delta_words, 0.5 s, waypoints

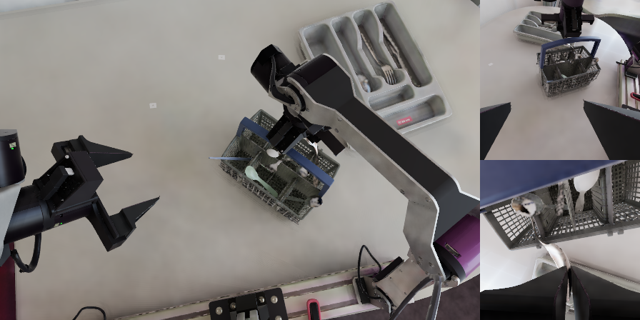R 147 591 228, 29 94 18, -63 5 78, 4. L -157 468 94, 59 70 40, 57 -1 -82, 87. Camera 761, 0 97 26, 100 0 0

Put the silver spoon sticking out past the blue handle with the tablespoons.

R right 17 up 48 away 3 tipaway 2 tipleft 3 close 4 L right 0 tipaway 0
